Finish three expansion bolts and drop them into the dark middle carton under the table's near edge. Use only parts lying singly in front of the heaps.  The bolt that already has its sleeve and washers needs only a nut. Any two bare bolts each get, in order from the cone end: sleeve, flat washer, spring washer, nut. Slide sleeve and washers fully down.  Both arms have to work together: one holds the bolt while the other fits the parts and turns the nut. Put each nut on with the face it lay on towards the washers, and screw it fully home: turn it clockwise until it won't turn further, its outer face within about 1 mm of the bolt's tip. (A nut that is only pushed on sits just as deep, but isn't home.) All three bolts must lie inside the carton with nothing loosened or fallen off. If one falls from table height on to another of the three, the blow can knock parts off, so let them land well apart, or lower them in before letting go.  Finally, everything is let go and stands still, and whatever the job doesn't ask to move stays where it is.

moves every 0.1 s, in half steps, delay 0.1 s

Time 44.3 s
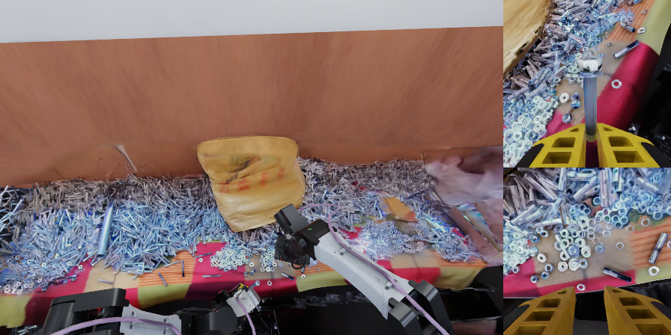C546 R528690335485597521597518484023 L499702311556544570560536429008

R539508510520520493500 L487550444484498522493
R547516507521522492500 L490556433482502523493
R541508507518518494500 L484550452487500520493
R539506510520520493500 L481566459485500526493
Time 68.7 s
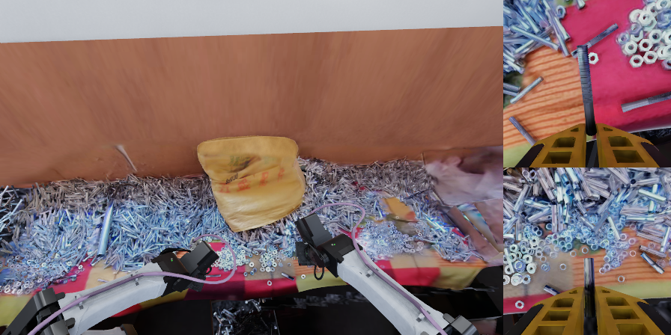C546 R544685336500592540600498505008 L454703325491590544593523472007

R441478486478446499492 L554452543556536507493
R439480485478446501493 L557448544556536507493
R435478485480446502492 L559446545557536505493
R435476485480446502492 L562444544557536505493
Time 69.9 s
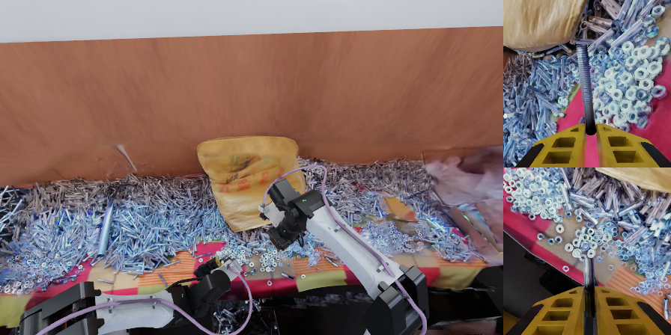C546 R519674339482598510574507566008 L475701334517551584554566448007

R466504464477450503492 L575424528553538494493
R472502464481458503492 L567424522544532488493
R476502466483464504492 L561424520539528486493
R477498468485468504493 L556428517535526484493
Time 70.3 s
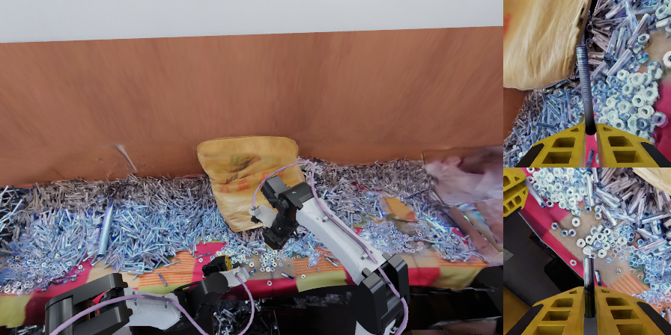C546 R515676337482598498560512579008 L482700337529538588540578452007

R477498473487472505492 L550436515530524487493
R479500473487474505492 L542442514527522488493
R481498474488478503492 L537442511525518487493
R480498476488478503492 L535444510525518487493
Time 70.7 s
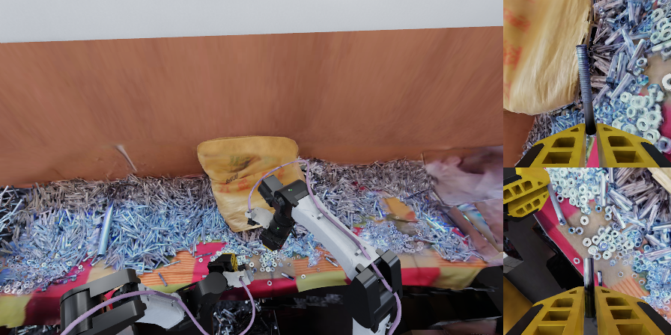C546 R514676336482598493552515584008 L487697338538531587533583456007

R478498475488478503492 L535446510523518486493
R481498474489480506492 L530448511522516485493
R485498474489486504492 L524448510518510484493
R489496476491490505492 L518448508514508482493
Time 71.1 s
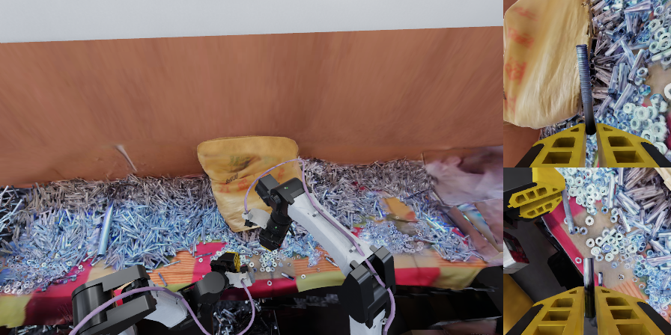C546 R512676336483598490546517587008 L490697338544526586529586459007

R488496477491492505492 L515450506512504483493
R487496479491492505492 L513454506512504483493
R487496479491492505492 L512456507509504484493
R490496483494494504492 L510458507509502484493
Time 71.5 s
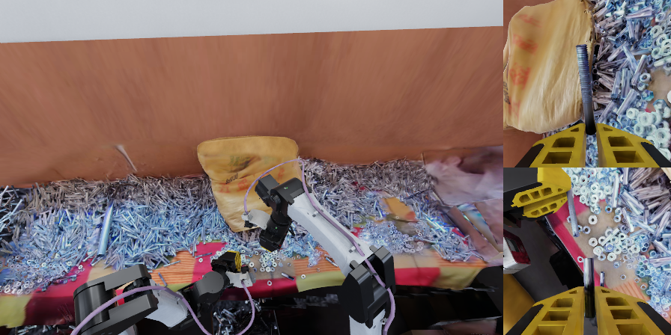C546 R512676335482598488544518588008 L491695339546523586529587461007

R492498488495496502492 L507466505507502488493
R496500494 L507472503507500490493
L506480502503500493493
L504488502
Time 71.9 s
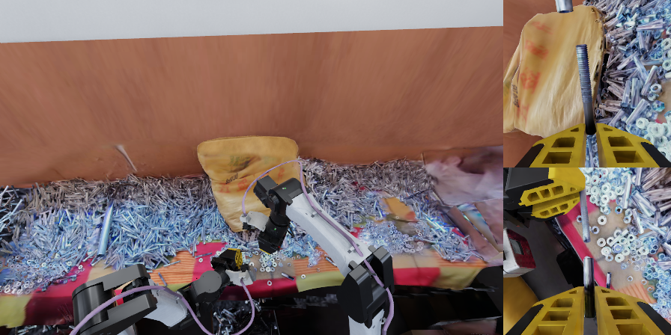C546 R511676333481597485542522588008 L492691339547519586533587463007

L502494501
hold
L502504501
L502506501
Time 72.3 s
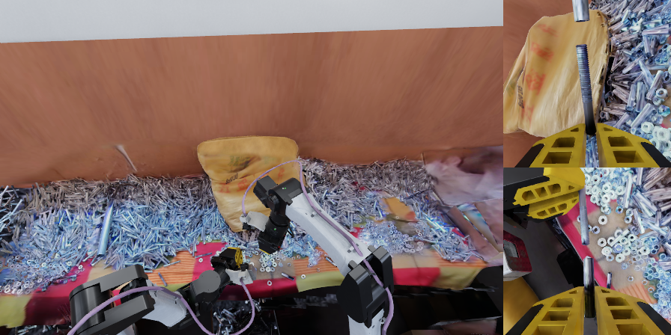C546 R511676333481597485542522588008 L492690339548517586535586464007

L500506500
L500508500
L498508499
L500506500
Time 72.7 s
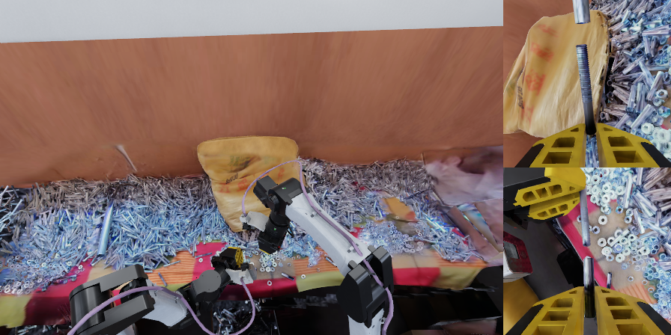C546 R511676333481597485542522588008 L492690339548517586535586463007

L500504500
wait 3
R495504502
R491506505
R489508504
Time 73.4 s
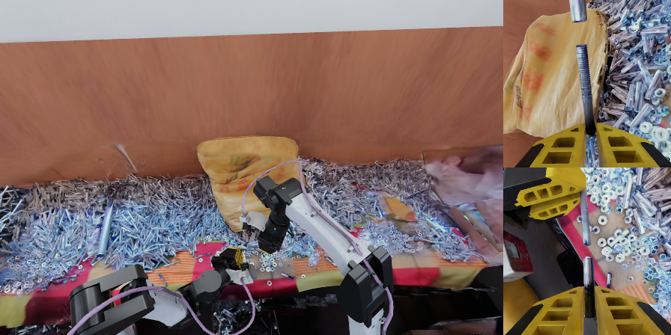C546 R510676333481597485541522588008 L492690339548518586535586463007

R489508506
R487508505
R486508507
R486508507
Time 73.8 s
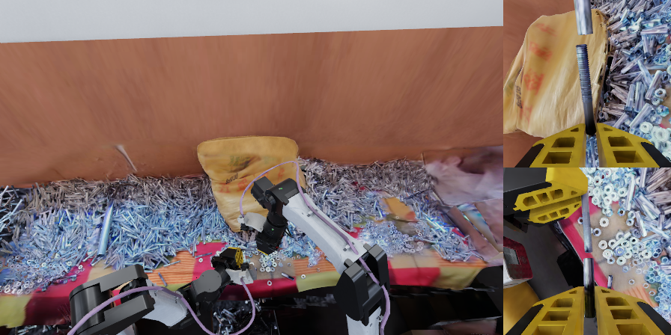C546 R509677333482597484541522589008 L492690339548518586535586463007

R488504508
R492502508
R494500508
R495500507
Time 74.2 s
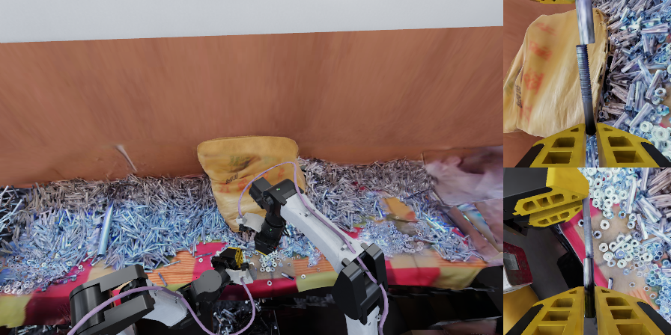C546 R508678333482597484540522589008 L492690339547518586535586463007

R495500507
R495500507
R496500505
R497500503
R497500503
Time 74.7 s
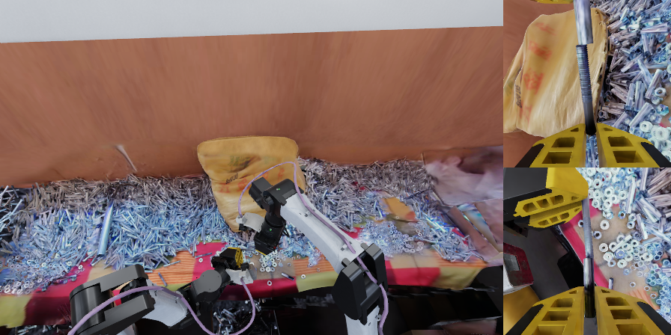C546 R508678333482597484541522588008 L492690339547518586535586463007

hold
hold
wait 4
R497498507
R495498511
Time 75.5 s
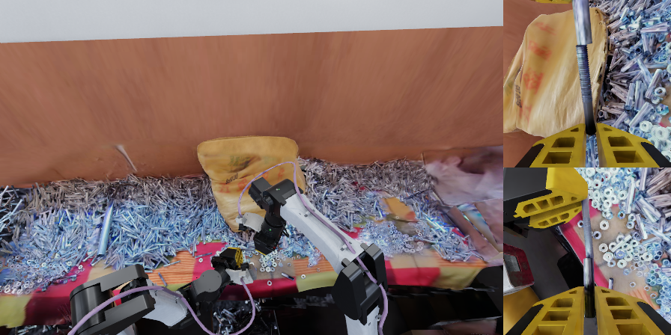C546 R508678333482597484542522588008 L492690340547518586535586463007

R498498510
R503500503
R507498499 L502500496
R508500497
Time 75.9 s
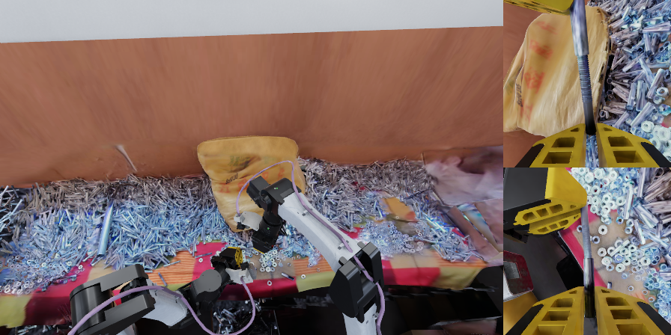C546 R506678334482597485541522588008 L492690340547518587535586463007

R508500497
R508500497
R508500497
R508500497
R508500497
R508498497
R508496497
R508496497
R506496496
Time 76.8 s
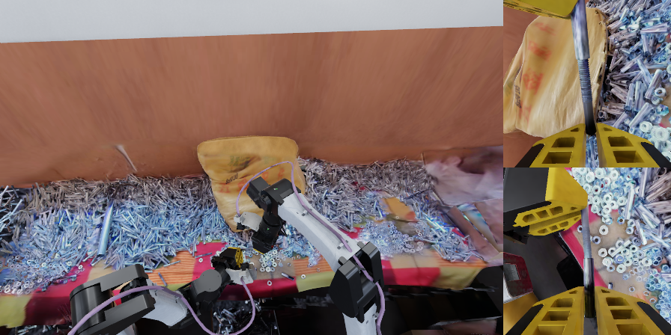C546 R506679334482597484541522588008 L492690340548518586534586463007

R506494496
R504494495
R505494498
R503494499
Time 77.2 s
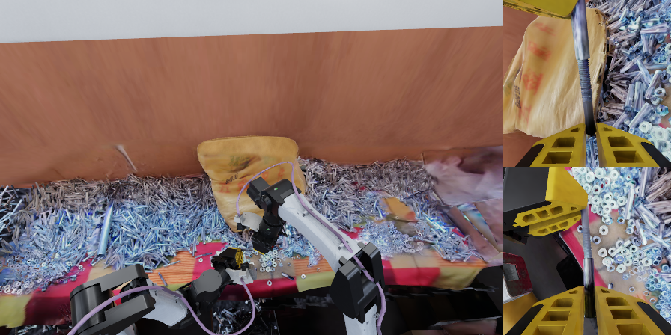C546 R506679334481597484541522588008 L492690340548518586535586463007

R503496499
hold
hold
hold
hold
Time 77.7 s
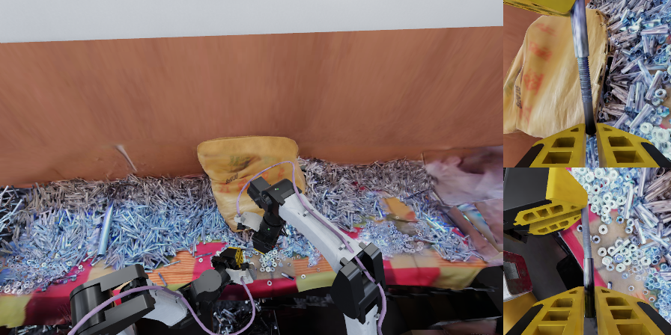C546 R507678334482597485541522588008 L492690340548518586535586463007

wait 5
R495504502
R489506504
R485510504
R486510507
R488510508
R489510506
R489510506
R489510506
R489510504
R491510505
R492512503
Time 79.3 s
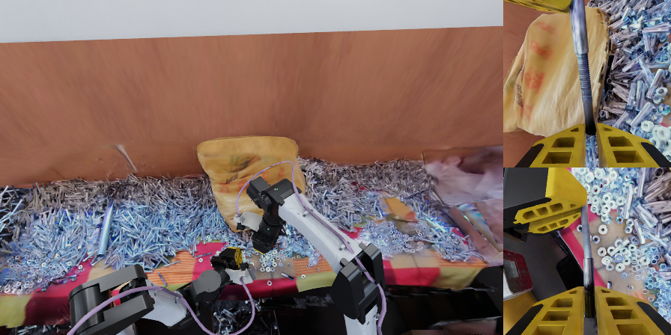C546 R506678334482597485541521589008 L492690340547518586535586463007

R494510504 L503502499
R497508503
R499504502
hold
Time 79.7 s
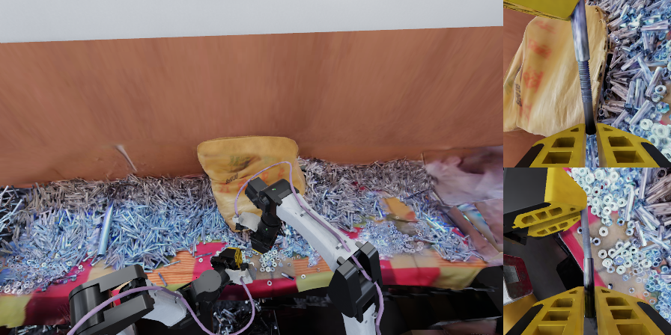C546 R505679334482597485541522588008 L491691340547518586534586463008

L504498502
hold
R500502500500500500517
R500502500500500500517
R500502500500500500514
R502502496
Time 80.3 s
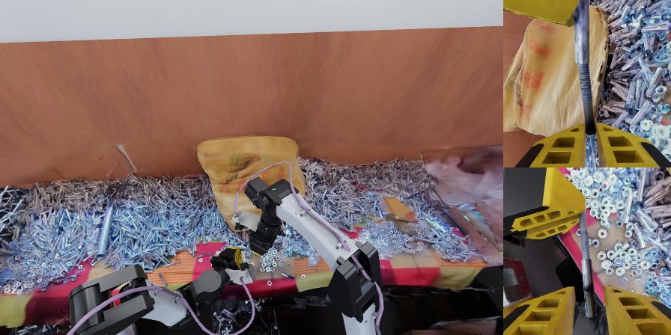C546 R505679335482597485541521589023 L492690340547518586535586463008

R502500494
R504502495
R504500495
R503502497
R505490498
R506478501
